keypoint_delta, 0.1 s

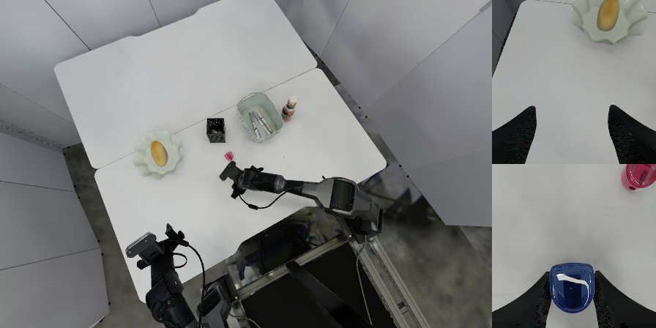R -6 866 137, -17 98 11, 57 1 82, 35. L -257 703 -55, -38 76 52, 81 0 59, 63. Camera 924, 2 97 24, 100 -2 0

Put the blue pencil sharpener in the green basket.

R500500500520499529480499471 L500500500497500498504500503
